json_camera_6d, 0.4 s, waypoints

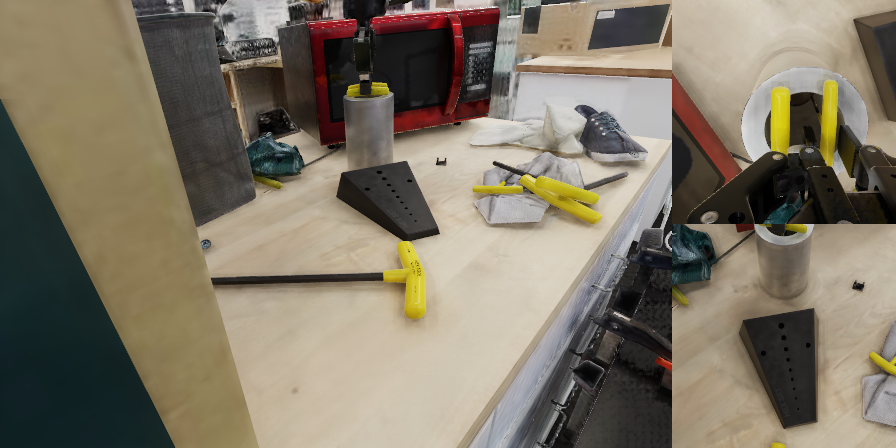R 58 -266 691, 7 86 50, -17 50 -85, 22. Camera 293, -8 -86 -50
{"arm": {"position": [0.058, -0.266, 0.691], "rotation": [0.983, 0.025, -0.182, -0.170, 0.504, -0.847], "gripper": 0.022}}

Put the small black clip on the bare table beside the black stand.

{"arm": {"position": [0.135, -0.286, 0.681], "rotation": [0.980, 0.021, -0.197, -0.181, 0.499, -0.848], "gripper": 0.036}}
